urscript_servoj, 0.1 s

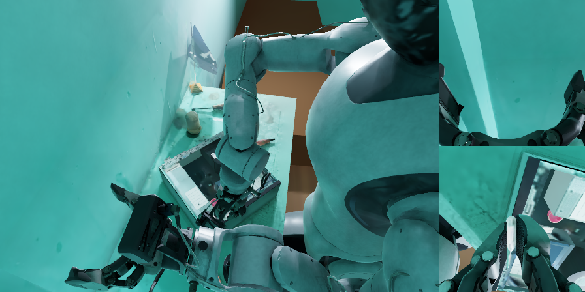R joints -8 -71 -8 -111 -16 39 74, 278 34 134, 9 15 -98, 84 -55 0, 9. L joints 85 -90 -90 -141 87 -1 -37, 466 227 479, 98 -5 17, -6 -100 0, 121. Camera 266 355 857, 7 -61 -79, -99 -11 0
servoj([-0.1411, -1.2381, -0.1311, -1.9387, -0.2865, 0.6736, 1.2990]) # right
rq_move(235) # right
servoj([1.4808, -1.5730, -1.5637, -2.4587, 1.5253, -0.0236, -0.6413]) # left
rq_move(0) # left

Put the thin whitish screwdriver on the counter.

servoj([-0.1544, -1.3156, -0.1628, -1.8961, -0.3005, 0.6128, 1.2850]) # right
rq_move(255) # right
